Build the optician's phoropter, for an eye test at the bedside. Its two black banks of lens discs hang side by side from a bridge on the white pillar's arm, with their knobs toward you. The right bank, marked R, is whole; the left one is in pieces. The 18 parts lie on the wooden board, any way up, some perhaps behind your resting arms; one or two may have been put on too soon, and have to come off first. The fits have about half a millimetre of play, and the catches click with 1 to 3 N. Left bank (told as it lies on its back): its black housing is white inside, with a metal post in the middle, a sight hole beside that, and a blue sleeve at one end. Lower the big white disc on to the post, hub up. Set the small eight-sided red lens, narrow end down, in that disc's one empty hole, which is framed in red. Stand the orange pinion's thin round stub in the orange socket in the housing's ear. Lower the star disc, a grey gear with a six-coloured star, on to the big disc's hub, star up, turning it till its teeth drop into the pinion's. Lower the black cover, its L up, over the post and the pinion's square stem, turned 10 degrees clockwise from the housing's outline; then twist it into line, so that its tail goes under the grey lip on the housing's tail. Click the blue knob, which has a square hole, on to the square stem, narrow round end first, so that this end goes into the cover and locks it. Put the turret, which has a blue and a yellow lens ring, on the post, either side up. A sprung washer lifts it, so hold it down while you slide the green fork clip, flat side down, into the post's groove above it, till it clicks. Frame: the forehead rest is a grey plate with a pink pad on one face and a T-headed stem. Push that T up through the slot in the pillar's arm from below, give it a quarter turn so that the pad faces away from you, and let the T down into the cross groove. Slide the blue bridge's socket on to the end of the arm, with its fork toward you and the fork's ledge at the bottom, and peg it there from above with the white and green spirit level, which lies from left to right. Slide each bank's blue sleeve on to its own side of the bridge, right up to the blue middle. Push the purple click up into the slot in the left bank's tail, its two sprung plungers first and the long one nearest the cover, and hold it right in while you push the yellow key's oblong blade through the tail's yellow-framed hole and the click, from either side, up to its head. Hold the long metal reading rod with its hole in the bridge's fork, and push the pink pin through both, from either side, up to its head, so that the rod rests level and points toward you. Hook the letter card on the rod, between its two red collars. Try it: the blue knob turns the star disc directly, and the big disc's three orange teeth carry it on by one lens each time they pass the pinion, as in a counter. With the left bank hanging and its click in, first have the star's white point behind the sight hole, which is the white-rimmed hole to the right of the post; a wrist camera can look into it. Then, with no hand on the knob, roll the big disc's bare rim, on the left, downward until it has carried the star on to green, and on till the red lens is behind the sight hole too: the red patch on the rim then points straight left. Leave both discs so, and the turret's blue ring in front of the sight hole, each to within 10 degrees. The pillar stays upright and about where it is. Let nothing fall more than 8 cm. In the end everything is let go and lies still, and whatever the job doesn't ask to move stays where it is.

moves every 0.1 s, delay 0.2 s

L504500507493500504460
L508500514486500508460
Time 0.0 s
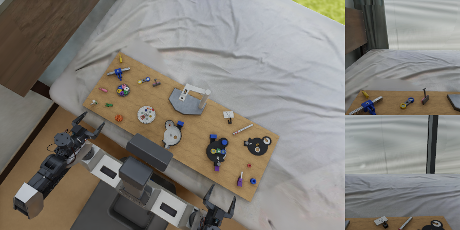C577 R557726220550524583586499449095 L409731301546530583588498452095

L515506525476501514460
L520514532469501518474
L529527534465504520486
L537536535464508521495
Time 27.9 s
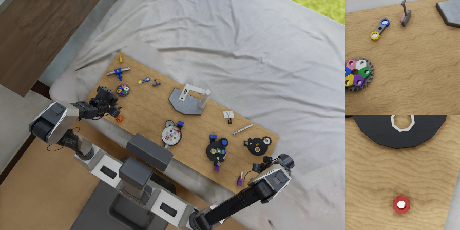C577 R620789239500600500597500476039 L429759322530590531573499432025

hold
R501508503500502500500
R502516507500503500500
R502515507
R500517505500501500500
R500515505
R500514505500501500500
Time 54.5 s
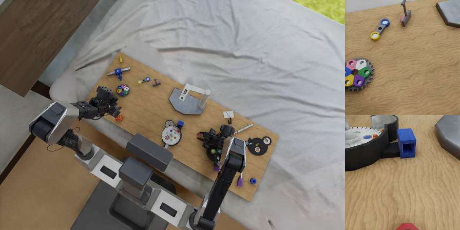C577 R540800288439572533548501588030 L429759322530590531573499432025

R504477505483499475500
R493478508484498471500
R489482508485497468500
R487485507489496473500
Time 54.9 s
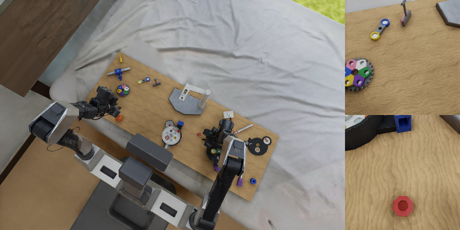C577 R546795286464592514551506586030 L429759322530590531573499432025

R487487507493496479500
R491494502496498489500
R494499500
hold
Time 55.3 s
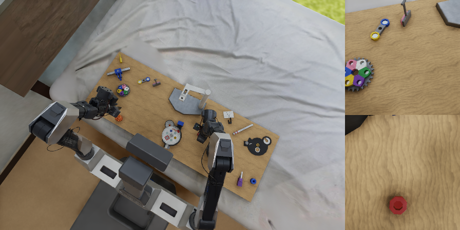C577 R544789288500600500549500587030 L429759322530590531573499432025

hold
hold
hold
R499505501500502501500
R497511502501504501500
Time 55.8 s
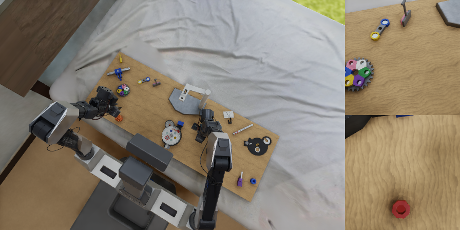C577 R543789288501600499548500588030 L429759322530590531573499432025

R497517502500505501500
R497518501500504501500
R497516500500503501500
R499512500
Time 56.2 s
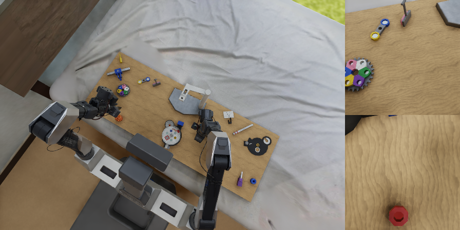C577 R542793289500600500553500585030 L429759322530590531573499432025

R500510499
R501509499499501500500
R501508499
R502509499
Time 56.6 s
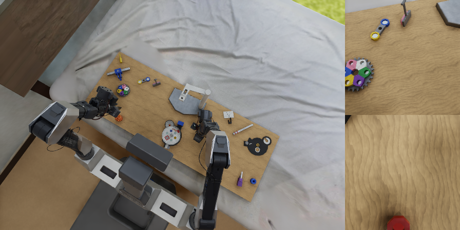C577 R541797289500600500555500584030 L429759322530590531573499432025

R502508500
R502506501
R501503500500501500470
R500501501501501500470
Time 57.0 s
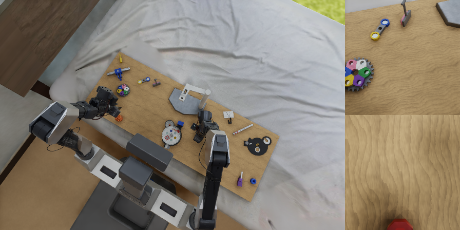C577 R542800289500600499555501583030 L429759322530590531573499432025

R500500501501500500482
R500500501501500500482
R500500500500500500482
R501500500
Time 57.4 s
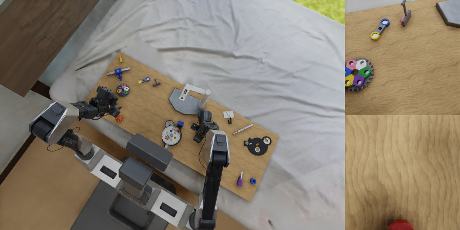C577 R542801289500600500555500583018 L429759322530590531573499432025

R500500500
R500500500
hold
R500491501 L508506490498500498500
R499481502501500500490 L517511480495500496500
R494473500501496500490 L527519464491501494500
R489468497501492500490 L534523456489501493500
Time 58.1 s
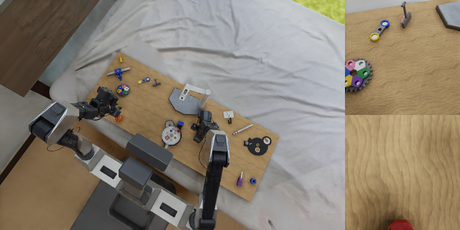C577 R542800289500600498555501583018 L430759321532590530575496433025

R474472491501481501490 L538526449487503493500
R462477486501472501490 L540527446486504493500
R449484488501463501490 L539528445485504495500
R443488493501458502490 L537529444485505496500
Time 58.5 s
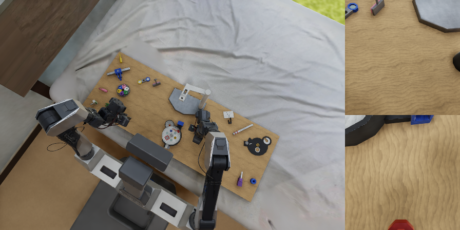C577 R537791286500600498540502592018 L444766307542588520576478438025

R443491506501456502490 L537529444485505497500
R447492517501455502490 L536530443484504498500
R457495523501463502490 L534530445485504499500
R465499521500471501490 L534529448486504500500
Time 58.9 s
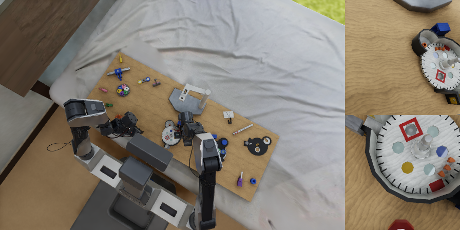C577 R517786285498600499481501598018 L460775289551586503573459445025

R481501512500484500490 L526525456488504501500
R492503504500496499490 L521520464490504501500
R498501498 L510513479495502501500
L503507491
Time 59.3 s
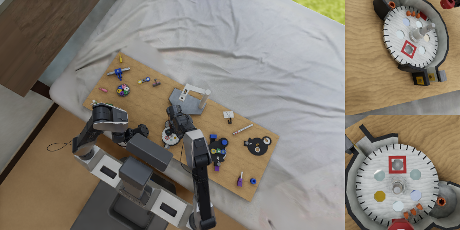C577 R506784293497600500450499587018 L472783272553584487571448452025

L499503496
L499501498
L499501498
hold
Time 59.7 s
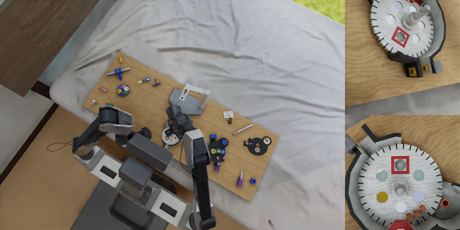C577 R506785292498600499450500586018 L474785269553584484570447452025

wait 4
R497494499
R494487497
R487487494
R482491491
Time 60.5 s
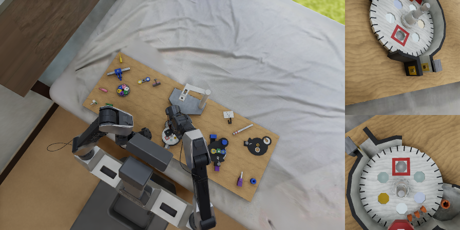C577 R506784292498600499450500587018 L474785268552584484570447452025

R479504489
R478515488
R486513491
R491516494
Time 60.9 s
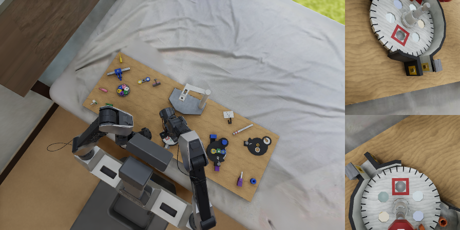C577 R499783288498600499450500587018 L474785268552584484570447452025

R494518496500499501490
R495520495
R497514496
R498511498
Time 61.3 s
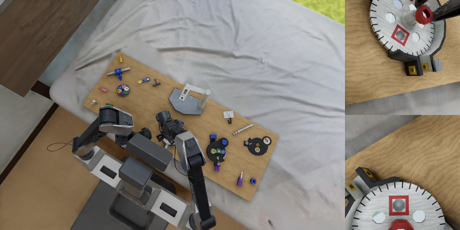C577 R495789286498600500450499586018 L474785268552584484570447452025

R499510500
R499510499
R500510499
R500509499
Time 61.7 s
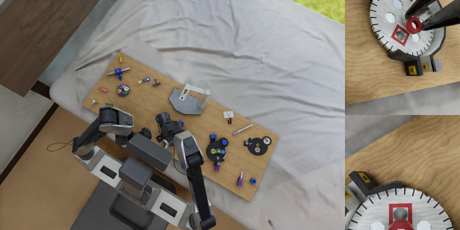C577 R494793285498600499450500586018 L474785268552584484570447452025

R500509500
R500509500
R501507500
R501503499
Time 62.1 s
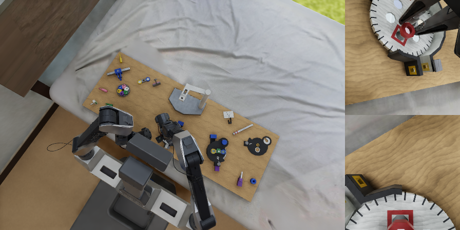C577 R493796285498600499449499586018 L474785268552584484570447452025

hold
hold
hold
hold
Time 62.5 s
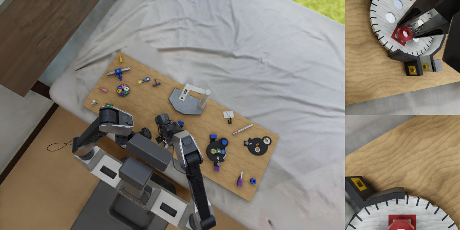C577 R493797285498600499449500586018 L474785268552584484570447452025

R501500501500501499490
R501501501
hold
hold
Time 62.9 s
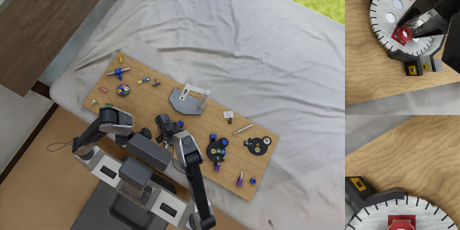C577 R493797285498600499449500586018 L474785268552584484570447452025

hold
hold
hold
R500501500501501499490
R501501500
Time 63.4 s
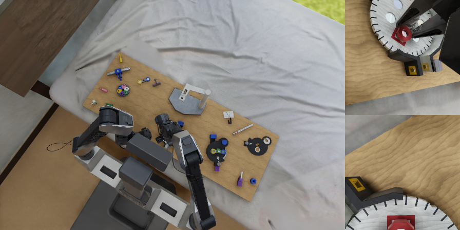C577 R493797285498600499449500586018 L474785268552584484570447452025

R500502501
R500502501
R500504501
R501505500
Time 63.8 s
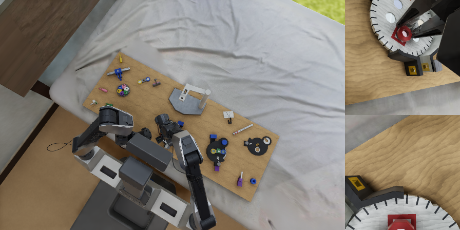C577 R494798285499600499450500587018 L474785268552584484570447452025

R501506500
R501506500
R501504500
R500500500
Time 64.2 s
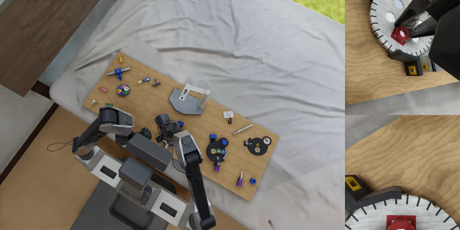C577 R494799285499600500450499587018 L474785268552584484570447452025

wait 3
R500501500500500500514
R500501500500500500509
R500501499500500500507
hold
hold
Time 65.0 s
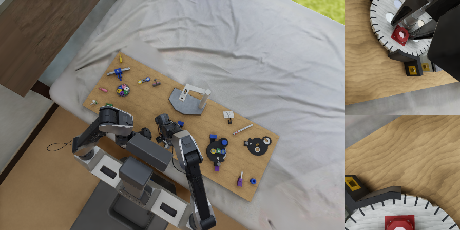C577 R494799285499600500450499587028 L474785268552584484570447452025

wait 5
R499491501 L490499510502499504500
R499482501 L479497520504498508500
R502471500501502500500 L469493532505496512500
R504462501502504501500 L464490539505494513500
R510453498503511502500 L460489545505493514500
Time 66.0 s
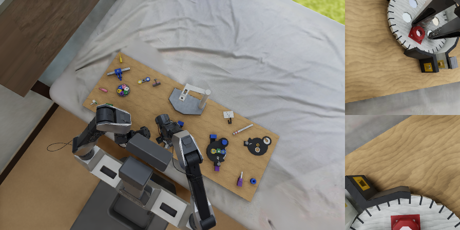C577 R494797284500600498451502587028 L468786272544589486575455451025

R515449495504517503500 L458488547504493514500
R523445491505523503500 L457488547502493514500
R528443490505528504500 L457489547500492514500
R534447487506533505500 L457490547498491514500
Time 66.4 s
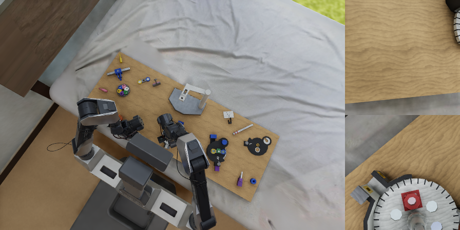C577 R499783281499600500468499595028 L450784286523597492585476452025

R539451484507536505500 L455490548497491514500
R545459480508540505500 L455492546495491512500
R548464478508544506500 L454493543494490512500
R551469476509546506500 L461495536495490510500
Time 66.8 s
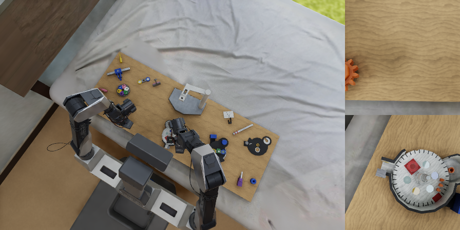C577 R509768275495600505508495600028 L434781299504599489590491457025

R553470475510547506500 L468497529496492508500
R553471474510546507500 L482499516498495504500
R554471474511545507500 L492501507499497502500
R553480475511544506500 L498500502
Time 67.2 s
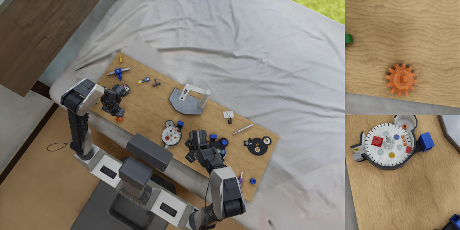C577 R530757264495598519573490568028 L419779313493598481594500466025

R552489475511544506500
R549503475511540505500
R547513475510537505500
R538518478507530504500
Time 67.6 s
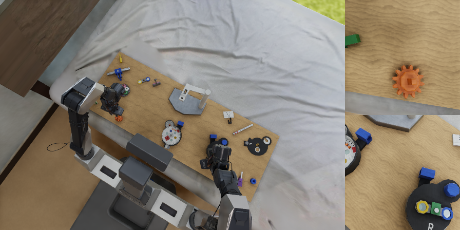C577 R549752255501594533599495513028 L418779314492598480594501467025

R531519481505524502500
R517511490503513501500
R507504495500505500500
R502499501
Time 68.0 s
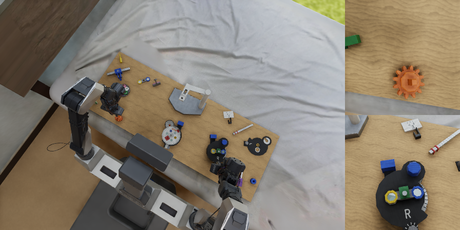C577 R562759247510591541597501476028 L418779314492598480594501467025

R501498502
R501498502
R501498502
R501498501
hold
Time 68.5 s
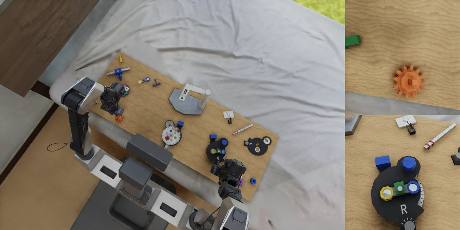C577 R563760246510591540596501473028 L418779314492598480594501467025

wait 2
L504508502504501505500
L508516503508502510500
L512523500508504510500
L510523497506504509500
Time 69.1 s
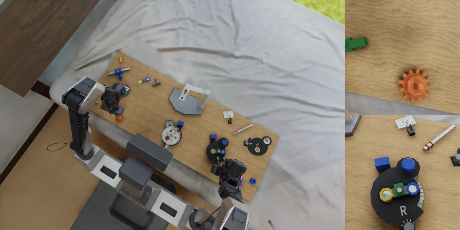C577 R563759247510591540596501473028 L418780316486598485595508468025

L506520495504503508500
L503517495501503505500
L501514496500502502500
L499512497
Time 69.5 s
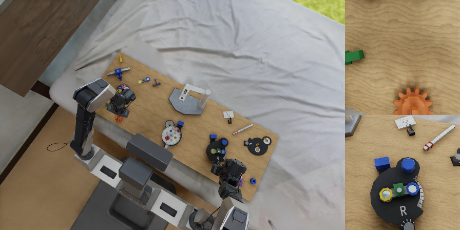C577 R563759247510591540596501473028 L421788317475597495592522467025

L499510497500501501500
L499507497
L499506497
L498506498
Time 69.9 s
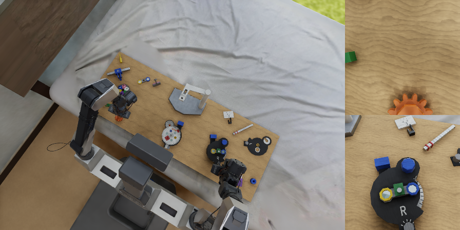C577 R563759247510591540596501473028 L420792317473596496591524466025

L497508498
L497505498
L498503498500499501474
L499501499500499500474
